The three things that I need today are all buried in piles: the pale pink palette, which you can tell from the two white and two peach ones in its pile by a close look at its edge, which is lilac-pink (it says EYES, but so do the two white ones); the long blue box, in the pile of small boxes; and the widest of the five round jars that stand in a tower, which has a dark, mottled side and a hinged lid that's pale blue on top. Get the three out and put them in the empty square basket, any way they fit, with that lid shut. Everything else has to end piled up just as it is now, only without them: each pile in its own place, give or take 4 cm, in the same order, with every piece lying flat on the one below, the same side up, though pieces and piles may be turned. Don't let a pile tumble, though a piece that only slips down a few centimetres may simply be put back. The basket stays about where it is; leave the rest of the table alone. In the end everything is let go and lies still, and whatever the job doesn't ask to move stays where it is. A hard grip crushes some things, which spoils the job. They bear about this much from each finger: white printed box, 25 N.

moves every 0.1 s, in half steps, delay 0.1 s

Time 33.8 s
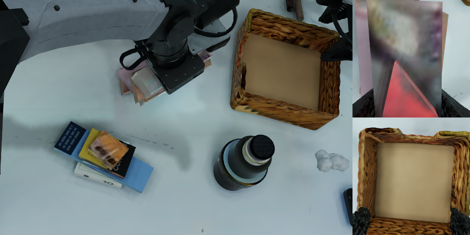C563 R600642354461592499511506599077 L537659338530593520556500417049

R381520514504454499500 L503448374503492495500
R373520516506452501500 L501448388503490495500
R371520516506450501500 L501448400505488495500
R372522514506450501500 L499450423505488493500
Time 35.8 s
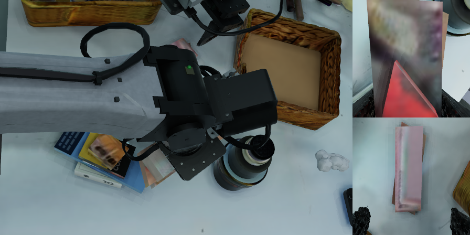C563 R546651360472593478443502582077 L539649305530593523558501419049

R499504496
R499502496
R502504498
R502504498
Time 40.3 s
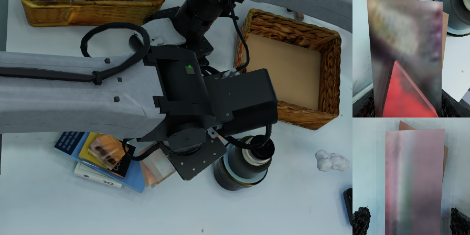C563 R539675354473593475442505581077 L540649306530593523558501419049

R498496502500500502495
R498496502500500502492
R498496500500500502492
R498496500500500502492
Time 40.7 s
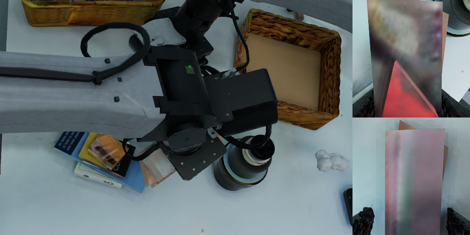C563 R539676354473593475442505581068 L540649306530593523558501419049

R500498500500500500492
R500498500500500500492
R500498500500500500492
R500498500500500500492
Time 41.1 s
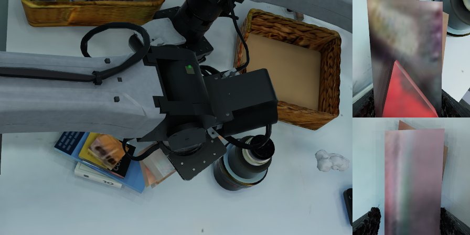C563 R539676354473593475442505581055 L540649306530593523558501419049

R500498500500500500492
R500498500500500500492
R500498500500500500492
R500498500500500500492
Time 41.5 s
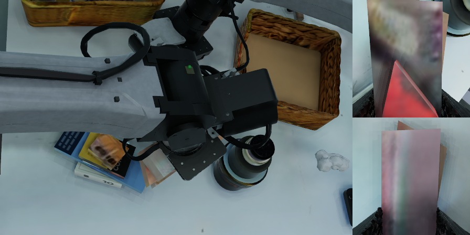C563 R538675354473593476442504581047 L540649306530593523558501419049

R500498500500500500495
R500498500500500500495
R498486500500500502506
R498474500
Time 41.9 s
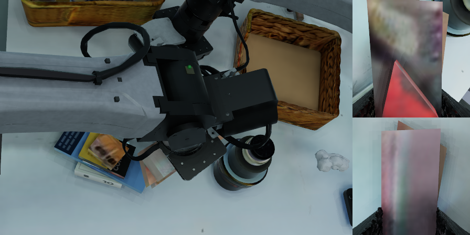C563 R538675354473593476442504581047 L540649306530593523558501419049

R500444500
R502418498
R525402492498506498500
R548400486495512495500
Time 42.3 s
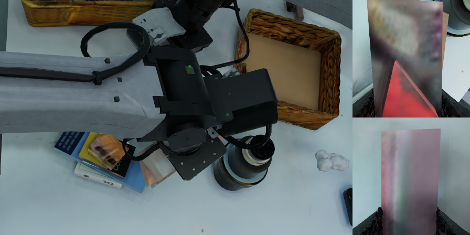C563 R536669356470593478442501581047 L540649306530593523558501419049

R592408478493526493500
R620402478495538497500
R639416484498550498500
R630432500505554505500
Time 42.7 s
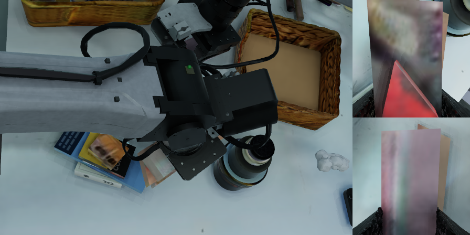C563 R552658350473593476454509588047 L540649306530593523558501419049

R619460506507556507500
R614480505507556507500
R612488505507556507500 L500504512
R612486505510556509500 L500508522
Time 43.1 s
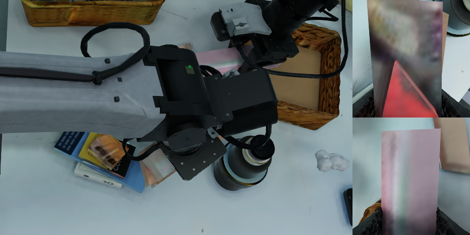C563 R571655349469594483476510597047 L540649306530593523558501419049

R607484506512552508500 L497520551
R603484507512548508500 L495530578
R584486506509542507500 L492542609
R574492504509536505500 L490552621
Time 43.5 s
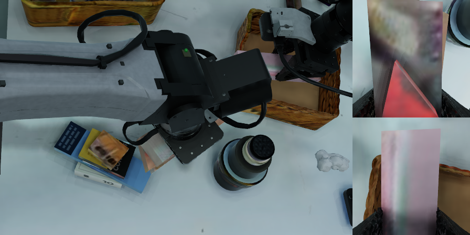C563 R591655347465594494505508600047 L539652316529593524561501421049

R551494503507526505500 L491556627500508498500
R537494502507518503500 L495552627499510496500
R521492505507512503500 L504540617501512494500
R513494502507508503500 L509532610501512492500
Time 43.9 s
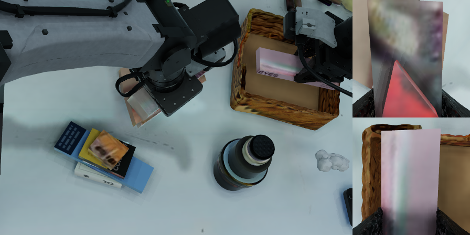C563 R596655347465594498514507599047 L535661335526594524562503422049

R510494500507506503500 L511524589501512494500
R510494500507504503500 L508522572501512494500
R509492503509504505500 L506516546499510496500
R509492503509504505500 L505512528499508496500
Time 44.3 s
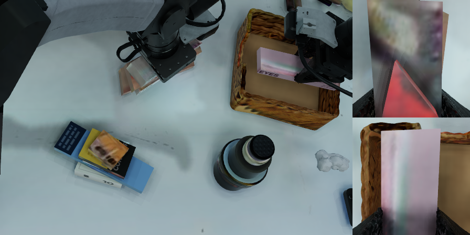C563 R597655347465594499515507599047 L535666351527593525561503421049

R507492503507504503500 L504506513497508494500
R503496504 L505502505497506494500
R501500504 L503502504497504496500
L503502504
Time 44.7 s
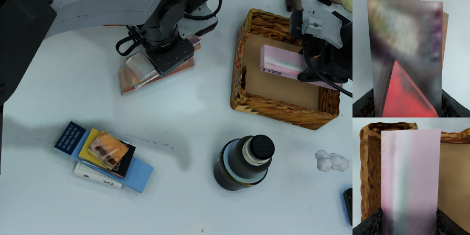C563 R598654347463593502517504598047 L535667353528593524559503419049

L503502504
hold
hold
hold
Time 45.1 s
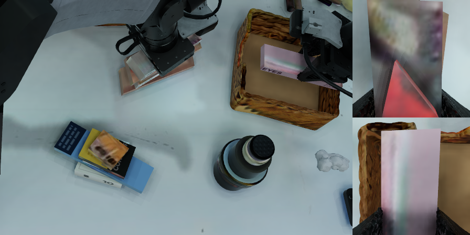C563 R598654348463593502517504598047 L535667354529593523559502419049

hold
hold
hold
hold
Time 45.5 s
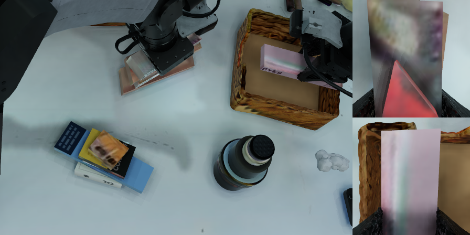C563 R598654348463593502517504598047 L536667354530593523558501419049

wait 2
R500506500 L500504500
R500510500 L500508500
R502520500 L500518500
R501528504 L500528498
R501542506 L497536496
R497552509 L493544493
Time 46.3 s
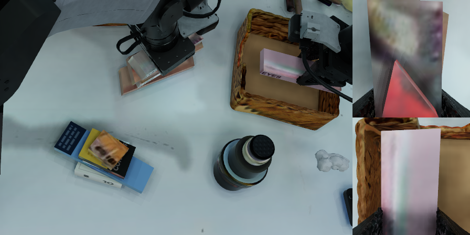C563 R599657347464593502518505598047 L537669355531592524558501419049

R495562507 L488546490
R491566510 L486546488
R491550510 L488536488
R490544512 L488530488
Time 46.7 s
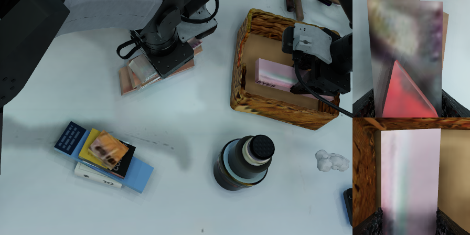C563 R599665347464593502518505598047 L537672355532592524558501419049

R490540510 L486526488
R491540508 L485526486
R494540503 L484526487495500505500
R493534505 L483526485495500505500
